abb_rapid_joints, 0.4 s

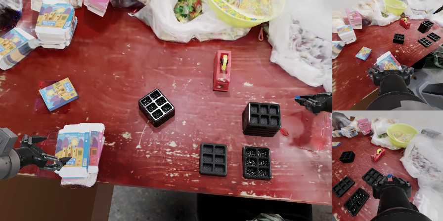R joints -16 25 -32 77 51 -33 -32, 608 -387 152, 54 36 -77, 56 -83 1, 19. L joints -6 17 73 -124 -69 30 9, 362 351 166, 50 -28 -82, -50 -86 -1, 102. Camera 101 5 1010, 44 4 -90, 10 -100 0
T_ROB_R: MoveAbsJ [-15.6,24.5,-31.9,76.8,50.9,-32.9,-32.2], vmax, fine, tool0;
T_ROB_R: g_MoveTo 19.0;
T_ROB_L: MoveAbsJ [-6.2,16.7,73.0,-123.8,-69.3,29.9,8.6], vmax, fine, tool0;
T_ROB_L: g_MoveTo 101.5;

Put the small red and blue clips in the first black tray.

T_ROB_R: MoveAbsJ [-24.9,18.0,-25.3,98.5,70.4,-40.4,-4.3], vmax, fine, tool0;
T_ROB_R: g_MoveTo 6.9;
T_ROB_L: g_MoveTo 101.8;
